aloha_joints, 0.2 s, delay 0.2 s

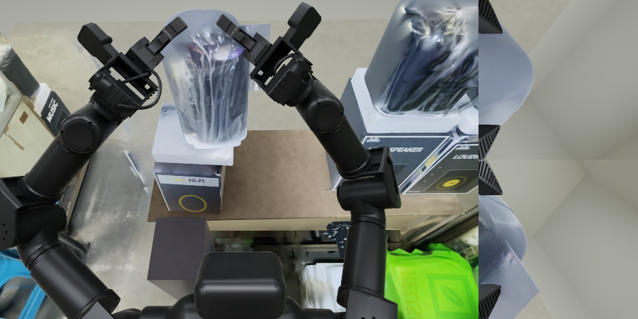R joints -91 -21 40 -87 -123 15 -61, 646 8 818, 87 48 -14, 24 -65 -72, 108. L joints -108 51 -65 -100 147 4 58, 628 155 814, 92 -31 -22, -6 -69 72, 108. Camera -11 -11 1258, 53 1 -85, 0 -100 -1
[-1.888, 0.886, -1.128, -1.744, 2.574, 0.070, 1.006, 1.00, -1.581, -0.366, 0.695, -1.525, -2.149, 0.265, -1.066, 1.00]

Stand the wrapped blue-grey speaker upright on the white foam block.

[-1.886, 0.897, -1.107, -1.749, 2.599, 0.120, 0.936, 1.00, -1.603, -0.298, 0.716, -1.507, -2.144, 0.257, -1.034, 1.00]
